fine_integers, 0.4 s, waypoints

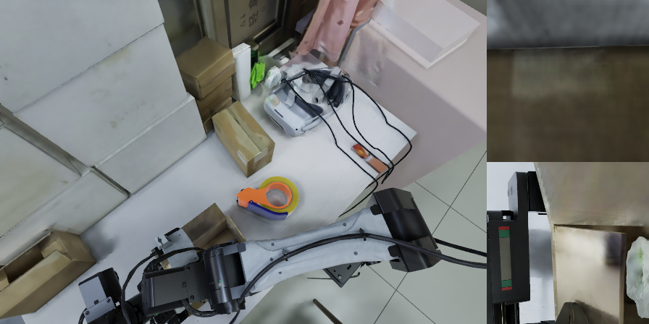R 238 93 135, 32 34 -88, -7 -92 -38, 0. L 242 101 55, -6 -71 -70, 100 -9 0, 95. Camera 145 -5 750, 30 -28 -91, -69 -73 0
23824,9342,13514,-27272,1825,-4306,0,24248,10053,5532,18412,16825,-7762,9519

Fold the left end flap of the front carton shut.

23618,6742,13346,-28208,1619,-4036,0,24133,10273,5382,18491,16945,-7724,8810
